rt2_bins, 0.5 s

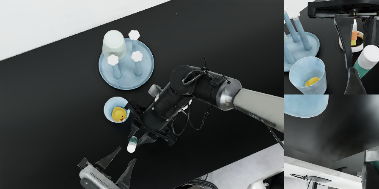R 275 2 143, -22 66 -72, -88 -45 -14, 18. L 241 47 178, 47 -79 -39, -88 -45 -13, 38. Camera 226 8 765, 23 -10 -97, -41 -91 0

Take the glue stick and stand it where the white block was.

0 128 128 128 128 128 128 221 136 117 123 128 127 128 156
